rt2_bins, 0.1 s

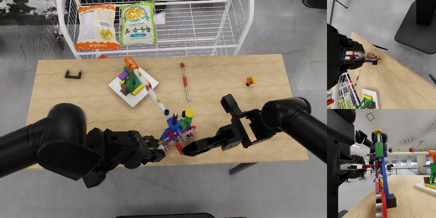R 317 -60 132, -29 96 1, -3 0 -100, 13. L 330 17 121, 21 -47 -86, 86 50 -7, 13. Camera 157 10 846, 38 -2 -92, -3 -100 0

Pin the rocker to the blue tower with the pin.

0 127 127 128 128 128 128 255 128 128 128 128 128 128 255
